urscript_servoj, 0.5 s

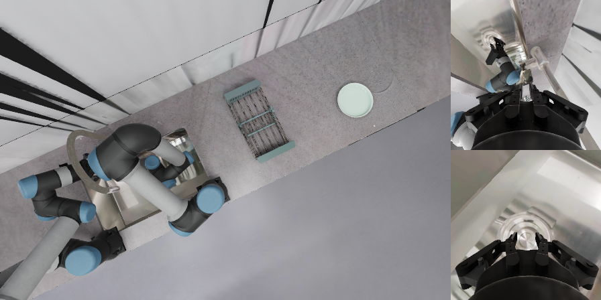R joints -163 -32 141 -192 -68 -111, 221 2 15, -23 32 -92, 81 59 0, 44. L joints -216 -96 142 -167 -121 -118, 349 58 416, 6 -68 -73, 95 -18 25, 17. Camera 83 -416 1422, 8 -3 -100, -43 -90 -1
servoj([-2.8472, -0.5500, 2.4640, -3.3503, -1.1915, -1.9310]) # right
rq_move(122) # right
servoj([-3.7628, -1.6769, 2.4703, -2.9070, -2.1146, -2.0637]) # left
rq_move(204) # left

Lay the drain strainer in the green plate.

servoj([-2.8470, -0.5543, 2.4659, -3.3481, -1.1915, -1.9304]) # right
